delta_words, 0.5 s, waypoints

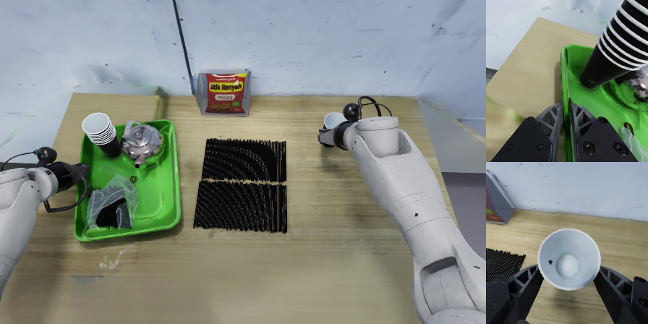R 261 743 526, -8 77 64, 99 0 12, 64. L -457 797 440, 11 74 66, 97 -23 10, 10. Camera 832, 0 87 50, 100 0 0

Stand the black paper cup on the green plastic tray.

R left 137 up 32 near 62 ccw 11 close 4 L close 10
